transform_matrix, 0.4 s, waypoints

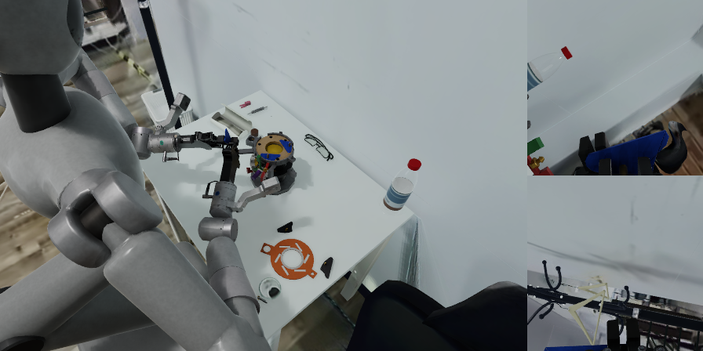R 362 -13 225, 70 68 22, 27 3 -96, 5. L 332 6 236, 66 -72 21, -46 -17 87, 18. Camera 21 -565 878, 39 49 -78, 78 -63 0
right matrix: 0.660 0.268 0.702 0.362 -0.734 0.032 0.678 -0.013 0.159 -0.963 0.218 0.225; gripper: 0.005
left matrix: 0.596 -0.457 0.661 0.332 0.671 -0.169 -0.722 0.006 0.441 0.873 0.206 0.236; gripper: 0.018

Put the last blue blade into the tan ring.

right matrix: 0.661 0.268 0.701 0.362 -0.733 0.032 0.679 -0.013 0.160 -0.963 0.217 0.225; gripper: 0.000
left matrix: 0.599 -0.455 0.659 0.337 0.672 -0.162 -0.722 0.003 0.436 0.875 0.209 0.238; gripper: 0.011
